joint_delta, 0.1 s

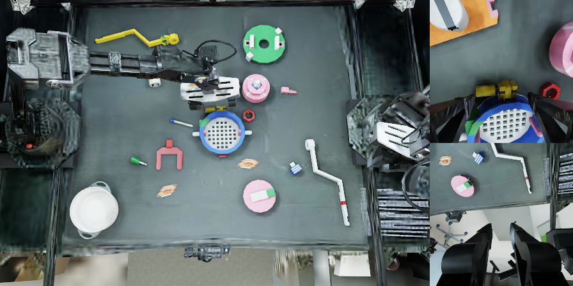R joints 47 -48 35 -1 79 -27, -136 -333 270, -27 26 -93, -29 -94 -18, 21. L joints 10 26 3 -2 50 -80, 73 -8 45, 0 -18 -98, 2 -98 18, 67. Camera -264 -1 990, 24 0 -97, -1 -100 0

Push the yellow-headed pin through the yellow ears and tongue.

R506523503500495506499 L501503498501502501501
